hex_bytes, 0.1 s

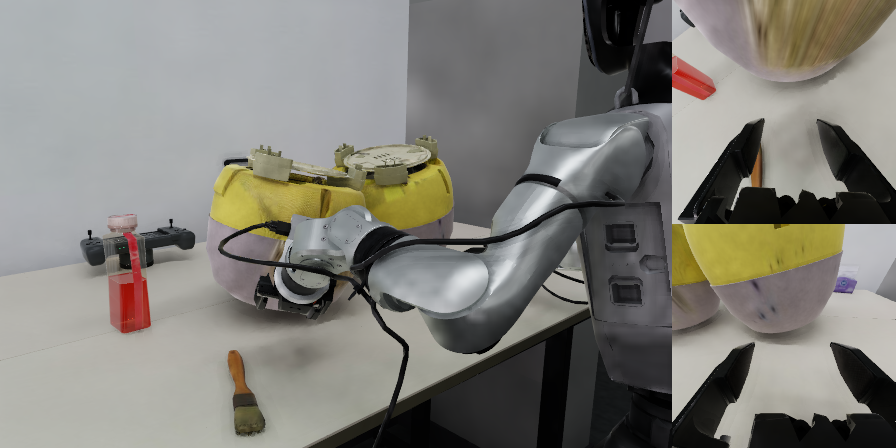R 249 253 951, -73 15 67, 68 0 74, 82. L -62 260 685, -24 66 71, 97 24 11, 57. Camera 319, 0 21 98, 100 0 0

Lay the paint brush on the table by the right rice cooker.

80080080080080080000077373C7457D16A973A725
